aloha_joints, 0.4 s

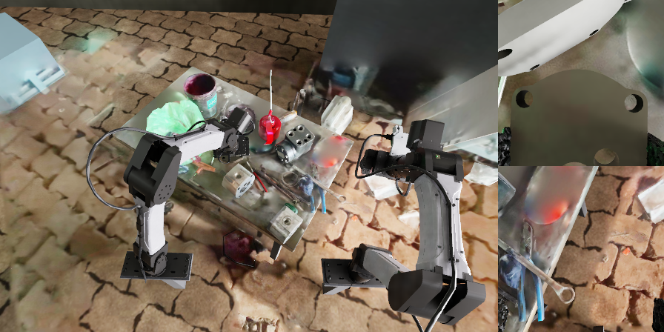R joints -13 61 66 -65 -8 -1, 249 -338 217, 52 4 -86, -14 -98 -12, 93. L joints -32 113 81 -36 -13 -35, 403 99 60, 43 -2 -90, 7 -100 5, 79. Camera -172 25 876, 53 1 -85, 3 -100 1
[-0.565, 1.969, 1.421, -0.633, -0.220, -0.610, 0.84, -0.220, 1.058, 1.156, -1.142, -0.145, -0.010, 0.99]

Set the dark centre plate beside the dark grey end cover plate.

[-0.590, 2.052, 1.513, -0.800, -0.321, -0.899, 0.39, -0.220, 1.058, 1.156, -1.142, -0.145, -0.010, 1.00]
